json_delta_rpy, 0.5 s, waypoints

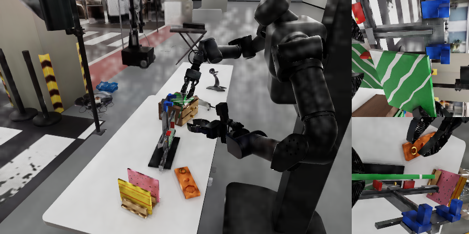R 416 -82 267, 17 70 -69, 96 3 27, 7. L 355 75 203, 84 -50 -21, -51 -86 0, 38. Camera 221 1039 797, 19 -85 -50, -98 -21 0

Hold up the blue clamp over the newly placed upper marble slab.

{"right": {"position": {"x": 22.3, "y": 2.3, "z": 0.5}, "rotation": {"roll": 0.1, "pitch": -0.7, "yaw": -0.1}, "grip": 0.00}, "left": {"position": {"x": -0.2, "y": -0.1, "z": 0.3}, "rotation": {"roll": 0.1, "pitch": 0.0, "yaw": 0.1}, "grip": 0.40}}
